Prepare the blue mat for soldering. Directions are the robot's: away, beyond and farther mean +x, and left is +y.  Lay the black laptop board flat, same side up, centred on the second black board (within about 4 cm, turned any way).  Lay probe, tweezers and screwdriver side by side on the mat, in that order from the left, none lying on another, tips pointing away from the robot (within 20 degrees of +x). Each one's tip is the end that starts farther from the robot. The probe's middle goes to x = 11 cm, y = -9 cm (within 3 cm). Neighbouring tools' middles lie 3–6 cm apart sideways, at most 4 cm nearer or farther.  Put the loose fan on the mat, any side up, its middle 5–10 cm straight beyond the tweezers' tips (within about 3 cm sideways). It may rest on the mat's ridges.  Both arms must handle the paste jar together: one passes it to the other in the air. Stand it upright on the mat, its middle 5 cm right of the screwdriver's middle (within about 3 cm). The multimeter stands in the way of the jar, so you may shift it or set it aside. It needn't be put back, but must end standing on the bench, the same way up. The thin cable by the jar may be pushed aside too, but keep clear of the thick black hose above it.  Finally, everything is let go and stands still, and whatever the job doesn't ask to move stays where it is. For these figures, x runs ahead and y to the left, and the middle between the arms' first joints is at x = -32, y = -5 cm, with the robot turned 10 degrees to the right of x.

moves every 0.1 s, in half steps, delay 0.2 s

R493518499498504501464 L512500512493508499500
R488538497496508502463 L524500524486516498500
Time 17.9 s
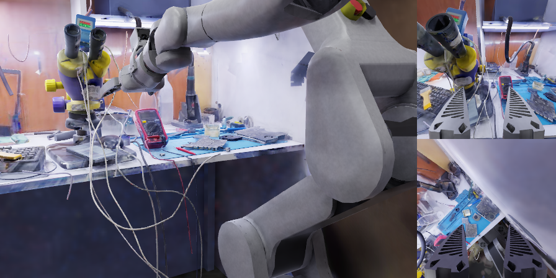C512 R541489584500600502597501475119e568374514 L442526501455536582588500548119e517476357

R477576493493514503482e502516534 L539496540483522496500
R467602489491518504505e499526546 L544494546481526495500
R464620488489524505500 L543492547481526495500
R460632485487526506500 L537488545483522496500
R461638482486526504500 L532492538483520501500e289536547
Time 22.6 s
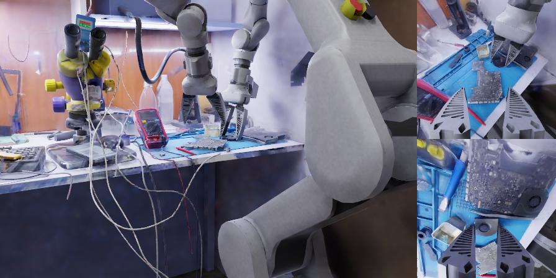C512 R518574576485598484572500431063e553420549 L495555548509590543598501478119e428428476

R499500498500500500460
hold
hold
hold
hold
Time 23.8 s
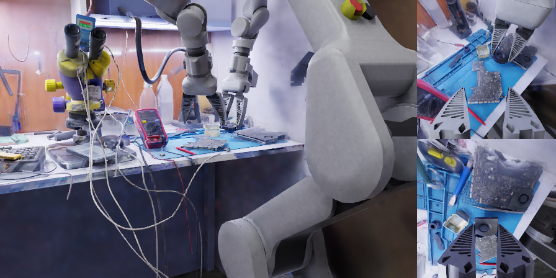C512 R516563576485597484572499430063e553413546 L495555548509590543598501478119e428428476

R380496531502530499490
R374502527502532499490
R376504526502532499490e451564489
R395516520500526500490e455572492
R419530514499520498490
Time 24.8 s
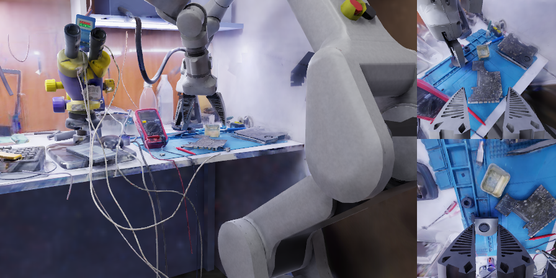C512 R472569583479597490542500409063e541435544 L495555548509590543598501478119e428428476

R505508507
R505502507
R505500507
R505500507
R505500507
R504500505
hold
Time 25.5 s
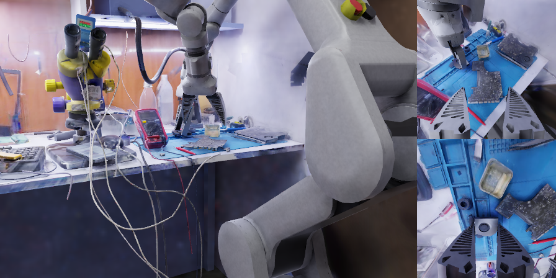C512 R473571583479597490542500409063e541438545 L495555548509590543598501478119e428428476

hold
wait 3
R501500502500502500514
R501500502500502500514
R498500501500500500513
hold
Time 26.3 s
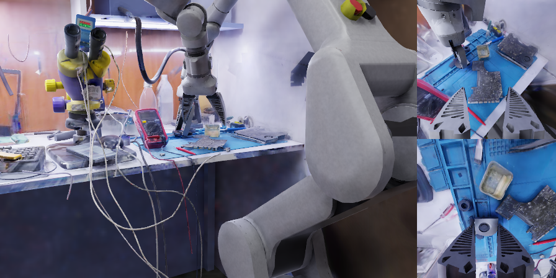C512 R473571584480597491541500409072e541438545 L495555548509590543598501478119e428428476

hold
hold
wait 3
R502482499
R503466501
R506438504500504500500
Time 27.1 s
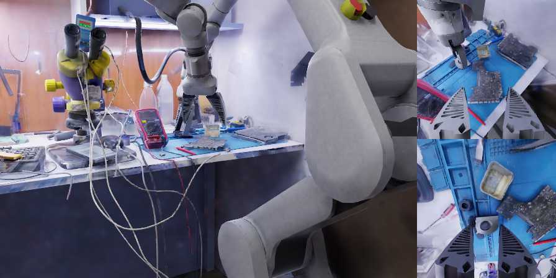C512 R474570584480598491541500409075e541435544 L495555548509590543598501478119e428428476

R510420502500508500500
R535436504499526494500 Le507484506
R555460502498542490500 Le510482507
R578490498496558486460 L503492507
R591506499496568482460
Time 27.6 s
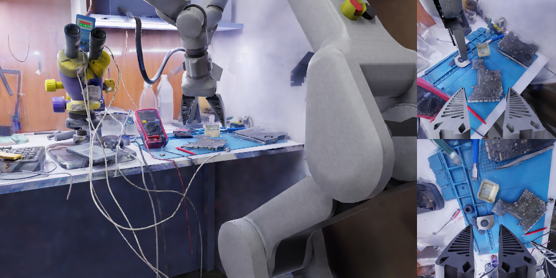C512 R480558585482598493528498404075e541424542 L495556548509590543597501478119e428428476

R599514496496572480460
R597516492496574480485
R597516492496574480494
R600516493494574481500 Le510482507
R597516497495566483500 L507512506497500499500e521488523
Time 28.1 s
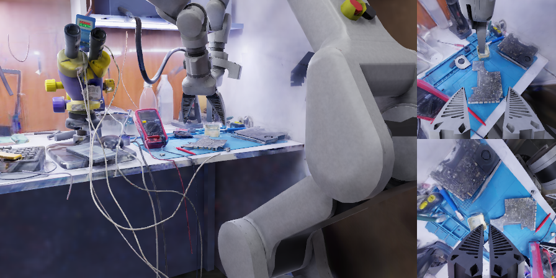C512 R502560585494600497466495406014e542418540 L495555548509590543598501478119e429426477

R588516496495560483500e511514515 L515516520496500502500
R564514496496544486500e507512510 L518526521
R543512494498528490500 L519528518496500502500
R521506497498514496500 L509520509
R508502499 L501508502
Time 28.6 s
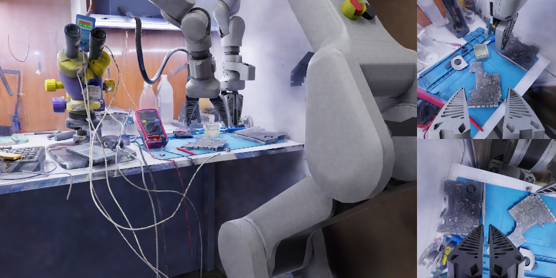C512 R521564584505600493424500435015e545420543 L498559551509591541598501478119e433426482

L499504498
hold
L498502496
L498502496
hold
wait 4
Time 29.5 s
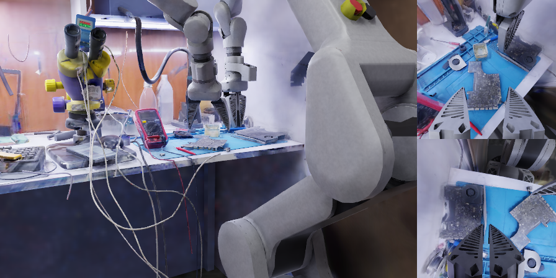C512 R523564584506600493421500438015e545421544 L498560552508591540598501478119e435427484

R499508503
R499518503
R499530503
R501536502
R501534502
R499528503
R499522503
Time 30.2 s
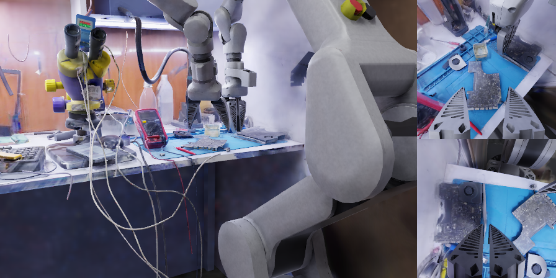C512 R523571583506600492421500438015e545425545 L498560552508591540598501478119e435427484

R498518501
R494512496500494500500
R490504493502490499500
R491502484503486501500
R493500475501484502500
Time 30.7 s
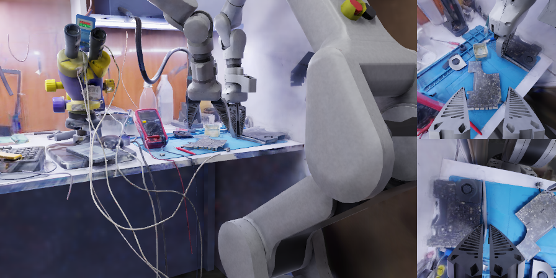C512 R523574583506600493422500437015e545427546 L498560552508591540598501478119e435427484

R511498471498486501500
R526498469496488502500
R530498469497492503500
R526498471e516470502
R518500481e516482506
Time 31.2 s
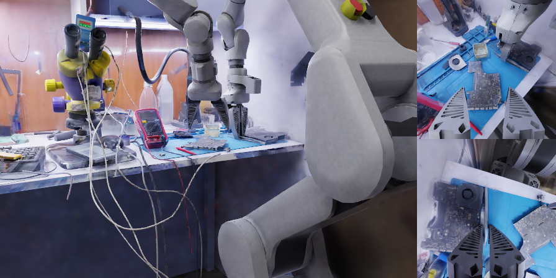C512 R526574577505600493429499429015e543423543 L498560552508591540598501478119e435427484

R511500491
R503500497498498501492
R501500497500498500492
hold
hold
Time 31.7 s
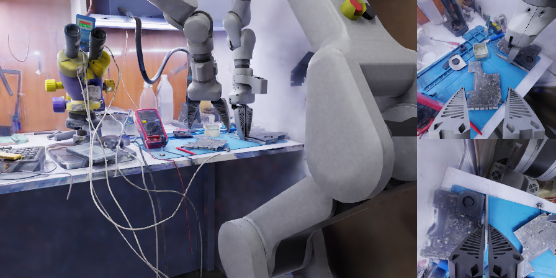C512 R529574574505600492430498429008e545419543 L498560552508591540598501478119e435427484

R497500497
R497500497
hold
hold
hold
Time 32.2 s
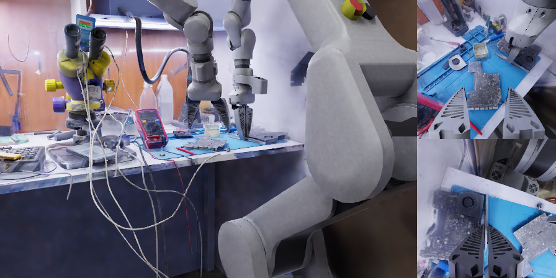C512 R529574574505600492430498428008e545418543 L498560552508591540598501478119e435427485

hold
R500484500 L502512505
R500468500 L502526510
R499438503 L502540514
R500418504 L504544518
R486406528501502502500 L505538515
R473404547500504504500 L504530514
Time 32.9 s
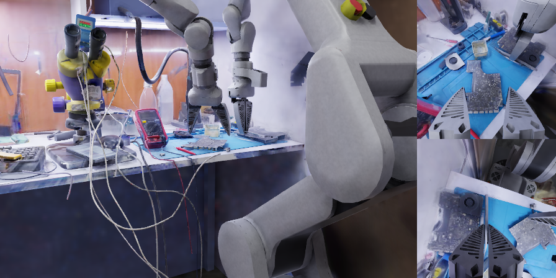C512 R528566574504600492430497428008e546414541 L499566553508591540598501479119e437430487

R454424575501504508500 L501526513
R447444593504506509500 L501524513
R450468585501506508500 L500514509
R458478573501506506500 L500504504
R472490551500504504500e500554524 L498500505500500500460
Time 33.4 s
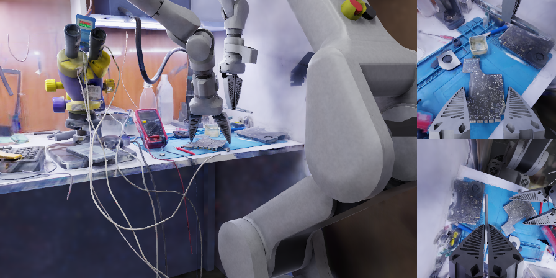C512 R517548589498600494429494430008e550411543 L500573556508592539598500479119e439435490

R485494535499502503500e495544513 L498500505500500500460
R493502514 L497500503501500502460
R502504504 L498500501501500502460
R509502500 L498500501500500500460
R510500502 L498500501500500500460
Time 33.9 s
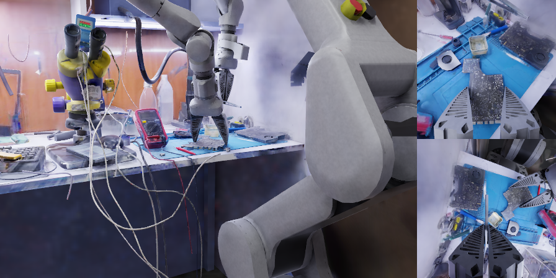C512 R510545599493600494428491431008e550422548 L500573556508592539598500479097e439435490

R510500502
R508500503
R504500500
hold
hold
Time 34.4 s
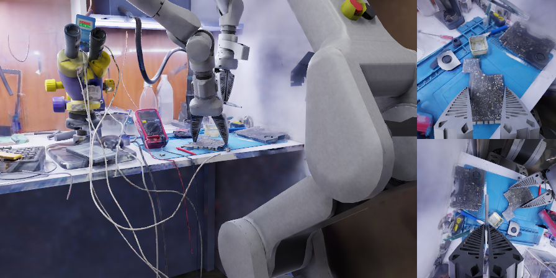C512 R511545599494600494428491431008e550423548 L500573556508592539598500479097e439435490

hold
L500484500
L500466500
L504442505
L508430508
L532448523502498499490
L556474537
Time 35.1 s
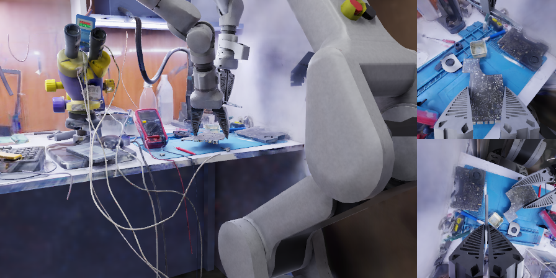C512 R511545599494600494428491431008e550423548 L501564556508592539598500478097e441431490

L587492549503496497490
L606498556504496494490
L615504558504496494490
L616504560502496495490
L615504558502496495490
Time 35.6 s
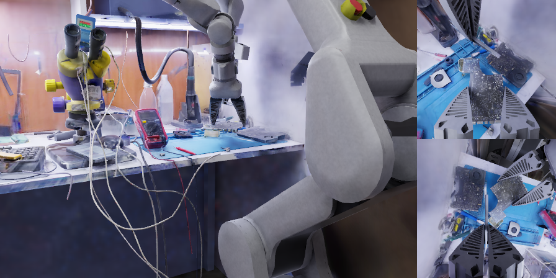C512 R511545599494600494428491431008e550422548 L518560568509590542598499481097e451431497

L615504557502496495490
L599508546503496497490
L582510536501496497490
L549524518
L526536504
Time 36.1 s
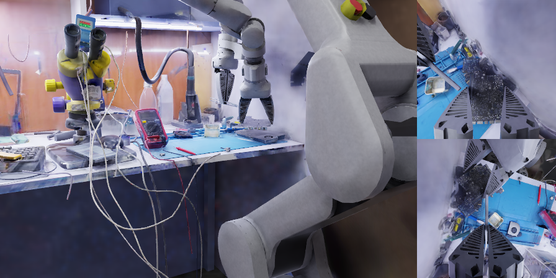C512 R511545599494600494428491431008e550422548 L543560583511589545599496484097e471438506

L510538498
L507528501
L505512502
L505502502
L502498504
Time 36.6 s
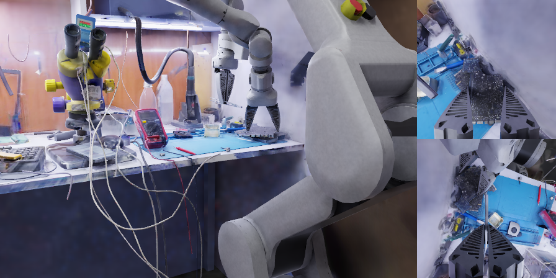C512 R511545599494600494428491431008e550422548 L547568584511589544599495485097e478443508

L502498504
L503498503
hold
hold
hold
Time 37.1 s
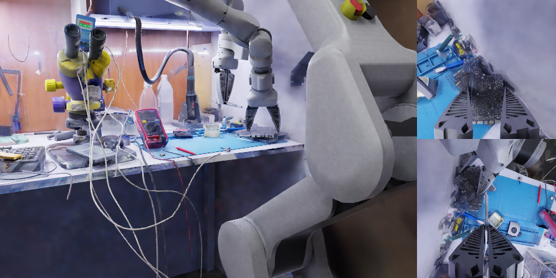C512 R511545599494600494428491431008e550422548 L548568584511589545599495485097e478444508

hold
L500500500502500499518
L500500500500500500518
L498500501500500500517
hold
hold
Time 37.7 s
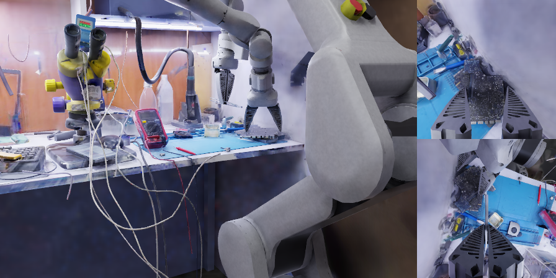C512 R511545599494600494428491431008e550422548 L548568584511588545599495485111e478444508

hold
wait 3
L501484493
L501468487
L483448471498494501500
L467438455498490501500
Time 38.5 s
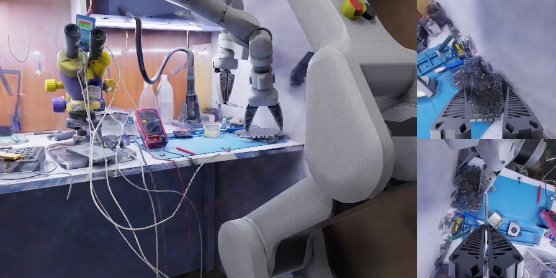C512 R511545599494600494428491431008e550422548 L548565582512589545599495484113e475442507

L439458437496480502500
L414482424494470501500e441462480
R494506485499502503500 L402496416493466499500e439468476
R488510468495504504500 L396494423496464500500
R467516440490504507500 L391500421492462501500
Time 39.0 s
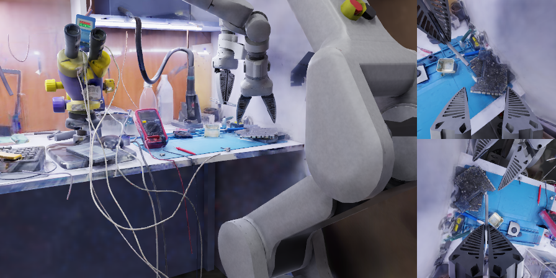C512 R512545599494600493427491432008e550422548 L536558567505590542600494500113e464435504

R458524420486504508500 L391504421491460500500
R451534399483506510500 L389502431492460497460
R448536392483508510500 L386502434489458496460
R448538387483506510500 L383504433489456496460e440476454
R449538389481506513500 L383504433490456498460e441478450
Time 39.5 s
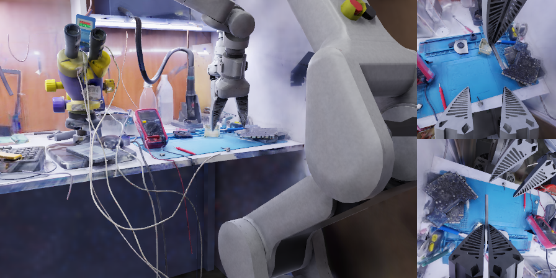C512 R504552579488598482424479438008e547420545 L510559547494593535594494532082e449430496

R459550407485506511500 L396500443492462497466
R466564423490504507500 L405502448494466496490
R480568450495502502500 L429502459494474496500
R489562470 L452500471497480497500e485474476
R494546487 L476500486497490499500e507470495
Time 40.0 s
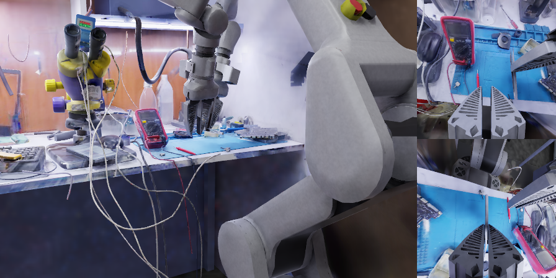C512 R494566556480594471423467446008e543423543 L483561531487596523578495563025e436426485

R494532496 L491494504
R492516501 L498498505
R493506505
R494500507
R494498507
